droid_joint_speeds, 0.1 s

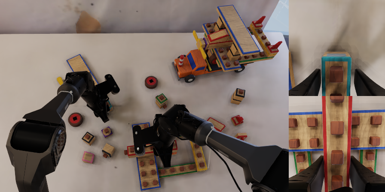R joints 50 110 -77 9 57 -54, 242 5 74, -2 14 -99, 99 11 0, 31. L joints -9 120 -81 -13 50 62, 409 200 21, 8 -15 -99, -89 -46 0, 45. Camera 10 47 845, 48 0 -88, -1 -100 0

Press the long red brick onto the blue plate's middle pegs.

[0.00, 0.04, -0.02, 0.01, 0.07, 0.04, 1.00, 0.00, 0.00, 0.00, 0.00, 0.00, 0.00, 0.54]
